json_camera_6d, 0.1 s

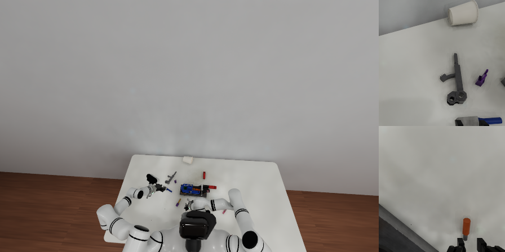R -11 608 1178, -23 41 89, -76 50 -42, 22. L -220 502 1258, 30 28 91, 83 39 -39, 30. Camera 1338, 0 -66 -75
{"right": {"position": [-0.011, 0.608, 1.178], "rotation": [0.614, 0.765, -0.195, -0.756, 0.500, -0.422], "gripper": 0.022}, "left": {"position": [-0.220, 0.502, 1.258], "rotation": [0.464, -0.877, 0.123, 0.835, 0.387, -0.392], "gripper": 0.030}}

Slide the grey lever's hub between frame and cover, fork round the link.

{"right": {"position": [-0.011, 0.608, 1.178], "rotation": [0.614, 0.765, -0.195, -0.757, 0.500, -0.421], "gripper": 0.023}, "left": {"position": [-0.222, 0.499, 1.259], "rotation": [0.466, -0.877, 0.121, 0.835, 0.390, -0.388], "gripper": 0.031}}
